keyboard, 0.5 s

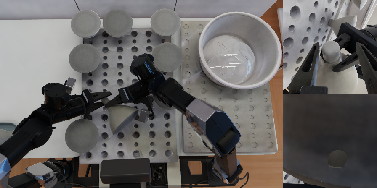R -100 722 110, -86 33 -38, -27 -94 -19, 33. L -117 715 129, 79 50 36, 37 -85 38, 55. Camera 868, 1 98 20, 100 -1 0

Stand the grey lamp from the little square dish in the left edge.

R> d33 f9 s30 k12 e4 l6 x33 L> a41 r23 s17 k1 q1
